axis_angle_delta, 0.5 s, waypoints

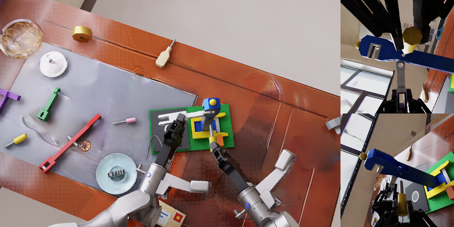R 394 -70 145, 60 76 -25, 21 -45 -87, 16. L 439 38 130, 99 -7 12, 11 -24 -97, 17. Camera 149 -37 1093, 29 11 -95, 35 -94 0

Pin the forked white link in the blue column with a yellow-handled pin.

right rotation: -0.61 -0.66 0.43 0.1; gripper: 0.1
left position: 0.6 -1.3 -0.1; rotation: -0.61 0.76 -0.23 0.1; gripper: 0.1
